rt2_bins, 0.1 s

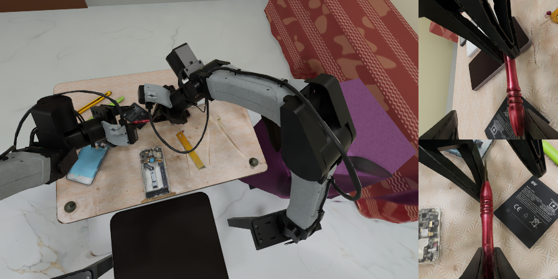R 380 -5 76, 1 70 -72, 100 -4 -2, 8. L 394 61 82, 44 -79 -43, -68 2 -74, 51. Camera 91 -22 614, 33 -21 -92, -25 -96 12

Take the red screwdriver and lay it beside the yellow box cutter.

0 128 128 128 128 128 128 255 128 128 128 128 128 128 119
